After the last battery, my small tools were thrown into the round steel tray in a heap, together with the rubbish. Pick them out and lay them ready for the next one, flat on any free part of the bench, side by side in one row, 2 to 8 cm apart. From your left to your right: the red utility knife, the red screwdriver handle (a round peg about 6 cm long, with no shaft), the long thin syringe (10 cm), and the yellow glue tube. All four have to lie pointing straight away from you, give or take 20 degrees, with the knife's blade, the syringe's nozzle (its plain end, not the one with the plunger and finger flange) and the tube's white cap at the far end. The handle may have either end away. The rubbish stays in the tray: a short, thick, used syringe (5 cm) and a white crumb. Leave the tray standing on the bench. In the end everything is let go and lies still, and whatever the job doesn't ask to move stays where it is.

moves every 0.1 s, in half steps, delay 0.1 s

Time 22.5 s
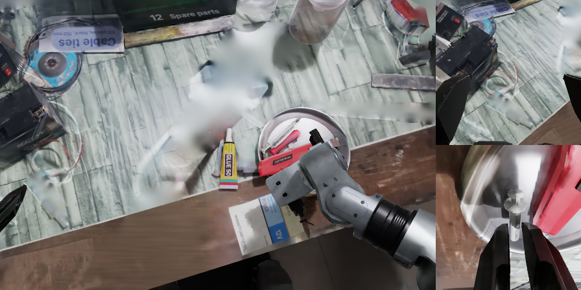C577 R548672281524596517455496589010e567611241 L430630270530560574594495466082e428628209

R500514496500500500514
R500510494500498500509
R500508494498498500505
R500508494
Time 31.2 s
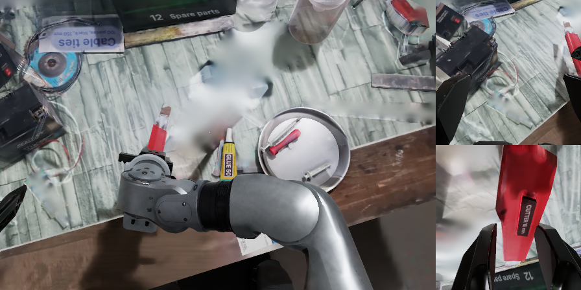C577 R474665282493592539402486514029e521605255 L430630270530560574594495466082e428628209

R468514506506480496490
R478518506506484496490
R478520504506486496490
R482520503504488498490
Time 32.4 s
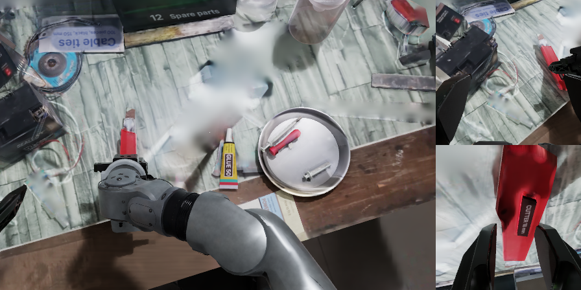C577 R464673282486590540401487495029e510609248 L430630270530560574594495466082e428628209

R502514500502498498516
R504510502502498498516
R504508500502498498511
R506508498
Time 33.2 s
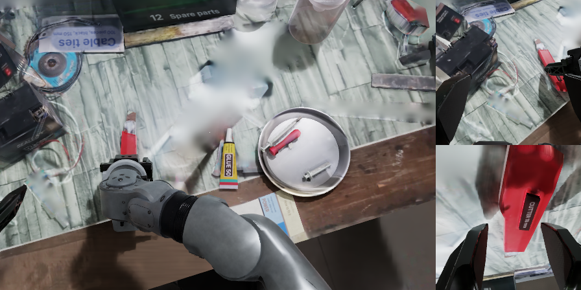C577 R464675282486590541401487495044e509610247 L430630270530560574594495466082e428628209

hold
hold
hold
hold
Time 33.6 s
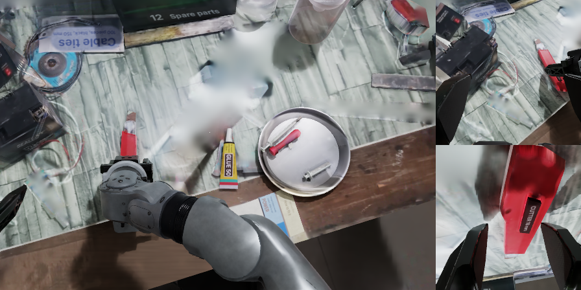C577 R464675282486590541401487494044e509610247 L430630270530560574594495466082e428628209

hold
R502484500
R502470500500502498500
R518458503496510498500
R536454508492518497500
R557462512488526497500
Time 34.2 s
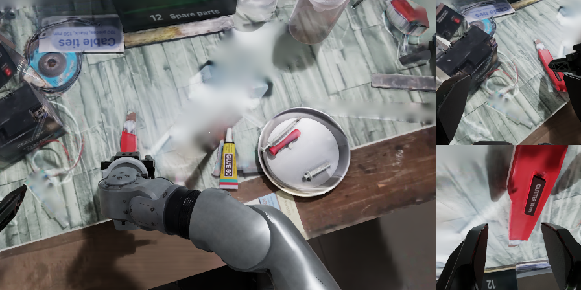C577 R467671284490590542401490497044e512608250 L430630270530560574594495466082e428628209

R560472508488526499500
R563480510488528499500
R563482514490528499500
R565488514490528499500
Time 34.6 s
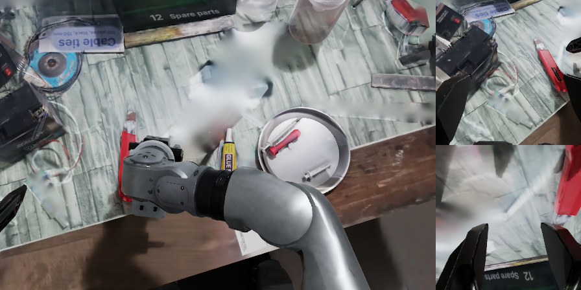C577 R480666288500592538401494514044e521604256 L430630270530560574594495466082e428628209

R567490515490528501500
R569490515490528501500
R567490515490526501500
R567492517492526503500
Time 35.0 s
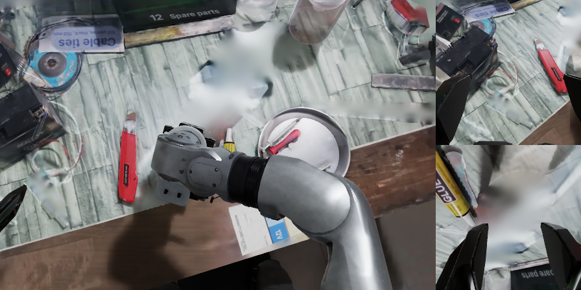C577 R494665291508594533405497531044e530603258 L430630270530560574594495466082e428628209

R567494517492526503500e548502499
R567494517492526503500
R565490520494524504500
R568488525498524504500
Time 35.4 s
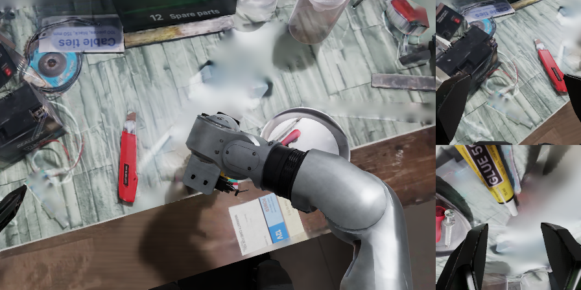C577 R508666294514596526411500546044e538603258 L430630270530560574594495466082e428628209

R569492523496526506500
R569496521496526506500
R567496523496526506500
R541494515498518506500
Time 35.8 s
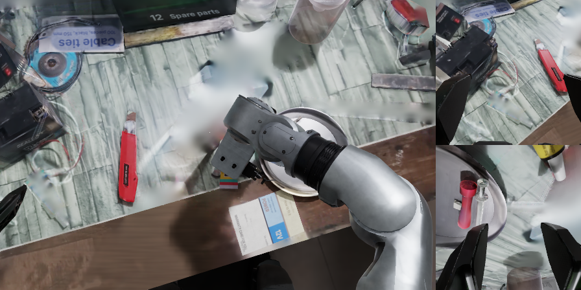C577 R522666298518596521419502559044e544602257 L430630270530560574594495466082e428628209

R537494515500516506500
R537496515500516506500
R535496514500514506500
R529496514500512506500
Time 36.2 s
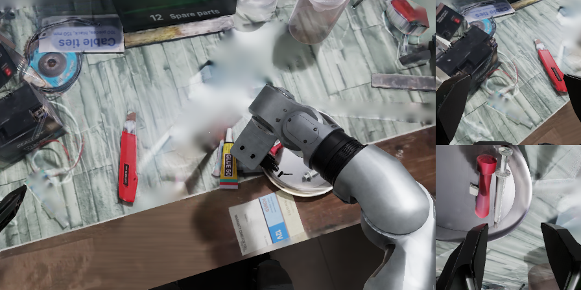C577 R530667300519596518425503566044e547602256 L430630270530560574594495466082e428628209

R525496512500512504500
R523498512502512504500
R517498511502510504500
R513500509502508506500
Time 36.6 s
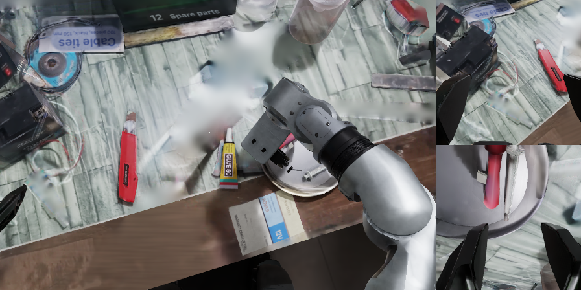C577 R535667301520597516429503570044e548603256 L430630270530560574594495466082e428628209

R511500509502508504500
R506500506500506506500
R503502508502504504500
R500506506
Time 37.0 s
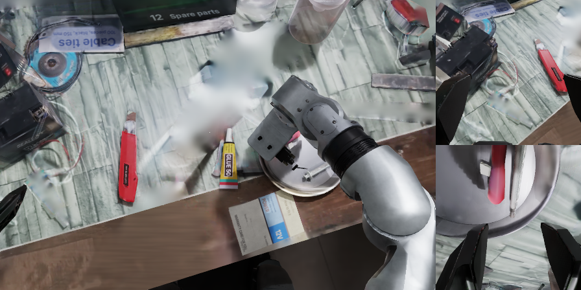C577 R537668302520597516431503572044e548603256 L430630270530560574594495466082e428628209

R496506504
R498500504
R498496504
R500494504
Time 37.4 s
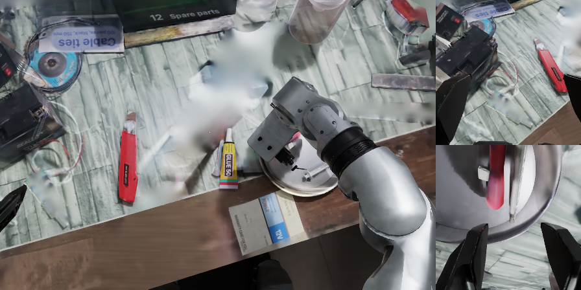C577 R537670302519597516431502573044e547604256 L430630270530560574594495466082e428628209

R500494504
R500494504
R500494504
R500496504
R500496504
R498496504
R498496504
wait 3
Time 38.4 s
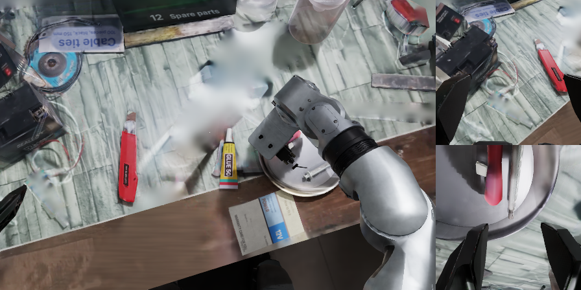C577 R537669302519597516432501573044e548604256 L430630270530560574594495466082e428628209

hold
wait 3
R500502498500502500469
R500504498500504500469
R500508498500504500482
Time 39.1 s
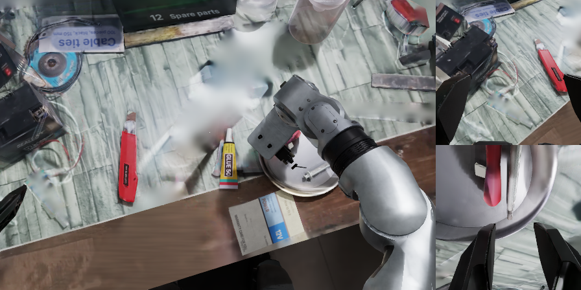C577 R537669303518597517432500573024e547604256 L430630270530560574594495466082e428628209

R502512496
R504516494
R504518494
R504514496
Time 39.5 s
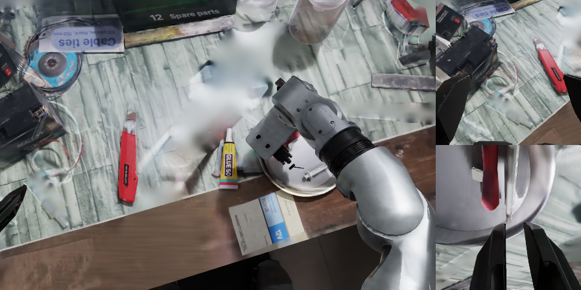C577 R536670302518597516433500574014e547605256 L430630270530560574594495466082e428628209

R506508496
R508506497
R506506496
R506506496
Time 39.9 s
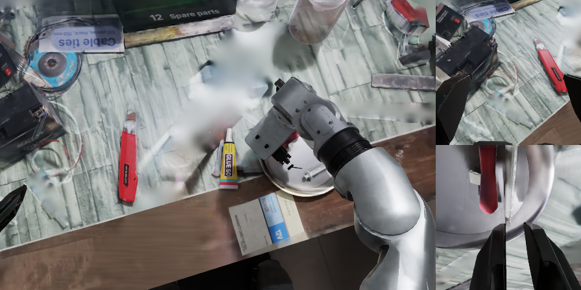C577 R536671302518597516433500574014e546605256 L430630270530560574594495466082e428628209

R506504496
R504504496
hold
hold
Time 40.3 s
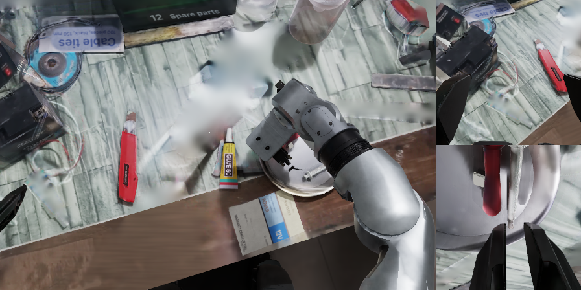C577 R537672302518597516433501574014e546605256 L430630270530560574594495466082e428628209

hold
hold
hold
hold
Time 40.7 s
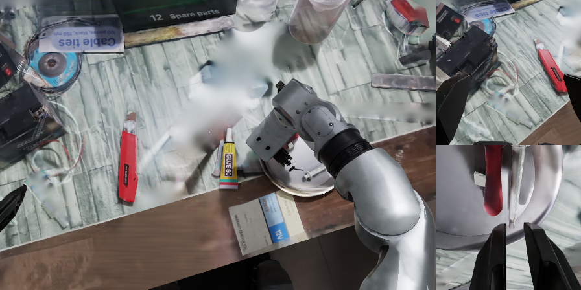C577 R537672302518597516433501574014e547606256 L430630270530560574594495466082e428628209

hold
R502502500
R504504500
R504506500
R502508500
R498510500
R496512500
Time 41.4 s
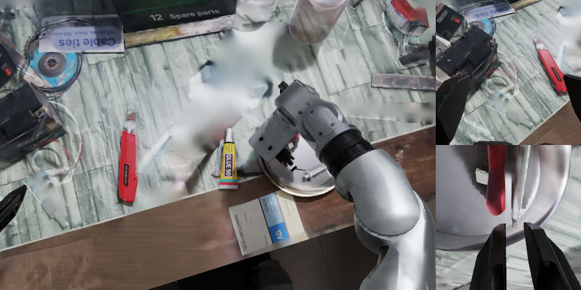C577 R538673302519597516433501575014e547606256 L430630270530560574594495466082e428628209

R496512500
R496512500
R496512500
R498512500
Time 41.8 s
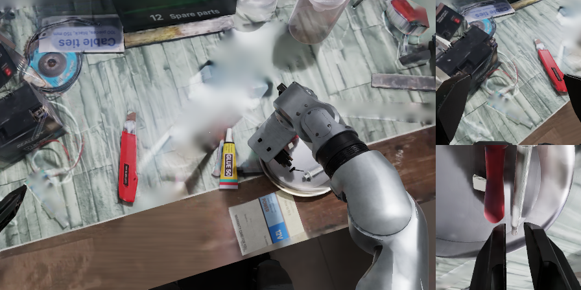C577 R538675302519597516433501575014e545607256 L430630270530560574594495466082e428628209

R498510500
R498508500
R496504498
R496504498
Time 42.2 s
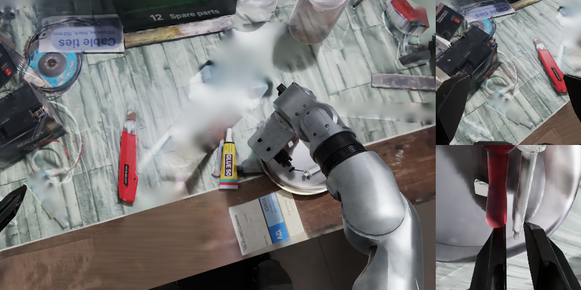C577 R538676302519597516434500575014e544608256 L430630270530560574594495466082e428628209

R494502498498500500486
R496502498498500500486
R496500498500500500495
R496498498500500500495
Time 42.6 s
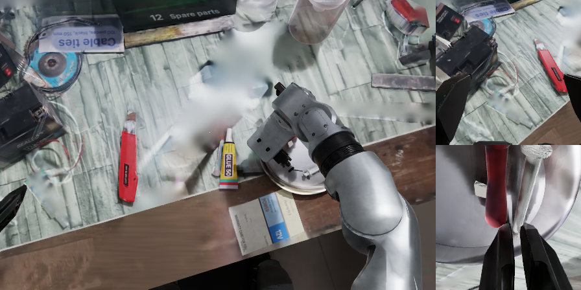C577 R538676302519597516434501575006e544608256 L430630270530560574594495466082e428628209

R498494498500500500495
R502492500
R502480500
R502470504
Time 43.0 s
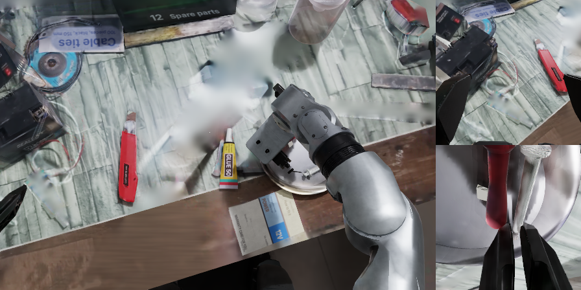C577 R538676301519597516433501574006e545608255 L430630270530560574594495466082e428628209

R498458504
R494456504
R492468503
R492482503
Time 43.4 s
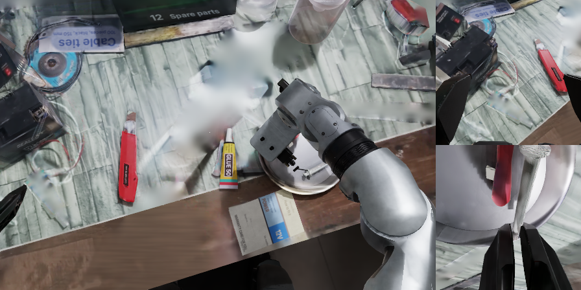C577 R539670302520597516433502574006e548605256 L430630270530560574594495466082e428628209

R494490506
R496490506
R496490506
R494492506
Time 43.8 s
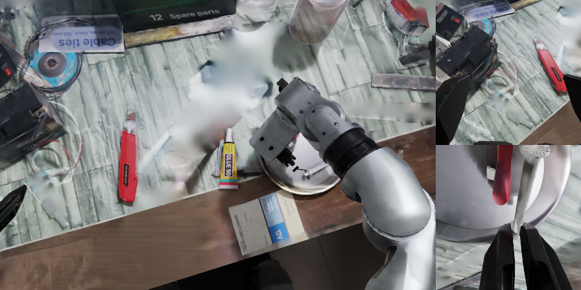C577 R538670301520597515433502574006e548604256 L430630270530560574594495466082e428628209

R498494506
R500496504
hold
hold
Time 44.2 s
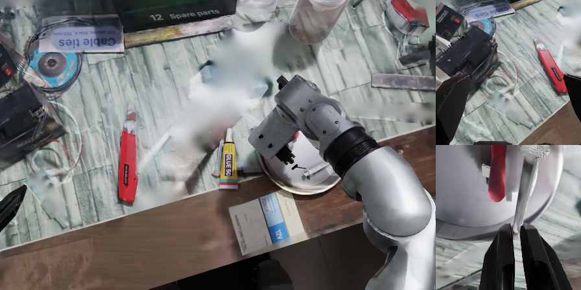C577 R538669302519597516433501575006e548604256 L430630270530560574594495466082e428628209

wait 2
R476500496498488500495
R454498493498478500495
R435498489498464500495
R427502485498456498495
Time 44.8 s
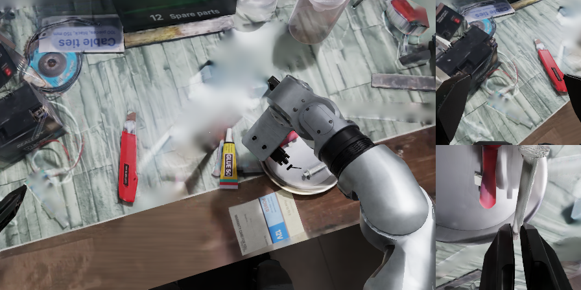C577 R531668301516597517426500568006e546603256 L430630270530560574594495466082e428628209

R423502485500452496495
R421502485500452496495
R423502485502452496495
R425502483502452498495
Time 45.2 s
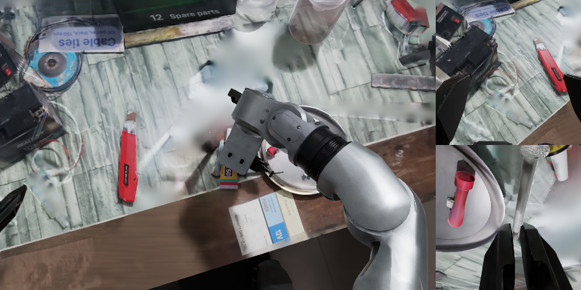C577 R518668299512597520412501547006e542602257 L430630270530560574594495466082e428628209

R425504483504452498495
R423506483504452498495
R425508483506454500495
R435510486506460500495
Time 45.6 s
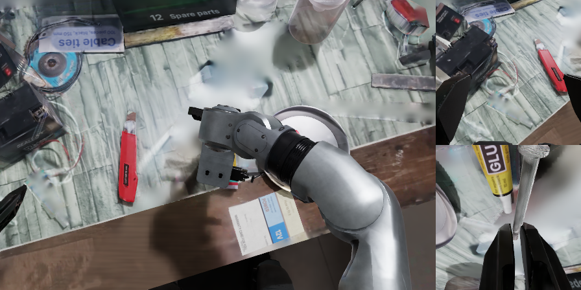C577 R504668296504597525402499520006e536602258 L430630270530560574594495466082e428628209

R461508491504474498495
R468512494504480498495
R472516496504482500495
R476516494504484500495
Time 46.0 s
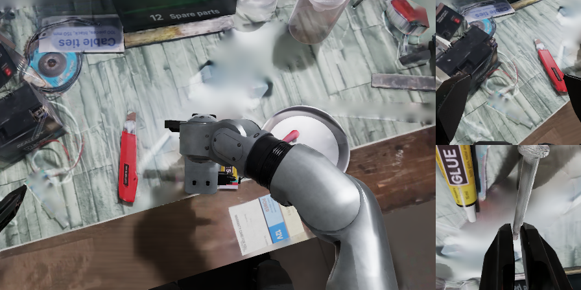C577 R495669294499596527400498504006e531603258 L430630270530560574594495466082e428628209

R486518497502488498495
R492522497502490498495
R494524496500492498495
R500524496
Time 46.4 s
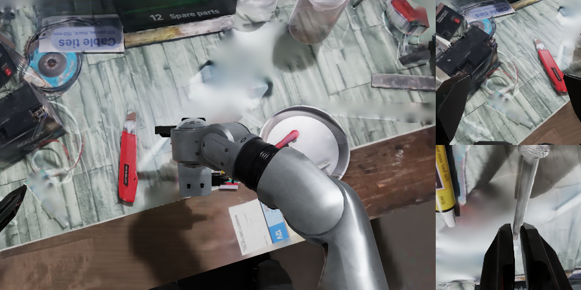C577 R492671294496596529400497497006e528604257 L430630270530560574594495466082e428628209

R500524496
R502522496
R504520496
R504520496
